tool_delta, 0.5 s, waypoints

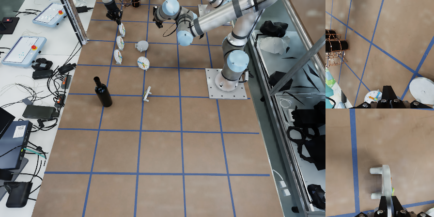R -289 901 1208, 26 96 -4, 97 -26 -1, 10. L -23 777 1082, -29 71 64, 30 70 -65, 0. Camera 1008, 3 88 48, 100 -4 0

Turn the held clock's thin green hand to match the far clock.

R500498510500500500490 L500500500
